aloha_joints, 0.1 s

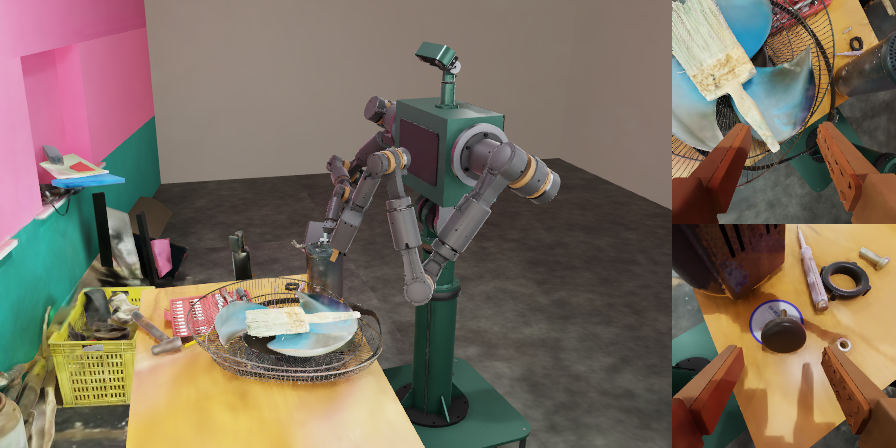R joints 116 -46 9 124 6 -46 -142, 313 -200 39, 43 56 -71, 79 -61 0, 43. L joints -123 -95 124 -133 -36 133 -32, 409 217 269, 21 -40 -89, -59 -78 21, 36. Camera 942 1678 911, -32 -88 -34, -94 34 0
[-2.147, -1.664, 2.157, -2.329, -0.636, 2.314, -0.564, 0.50, 2.021, -0.799, 0.153, 2.164, 0.098, -0.797, -2.472, 0.59]

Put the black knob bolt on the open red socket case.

[-2.147, -1.664, 2.157, -2.329, -0.636, 2.314, -0.564, 0.50, 2.024, -0.842, 0.145, 2.106, 0.085, -0.781, -2.470, 0.61]
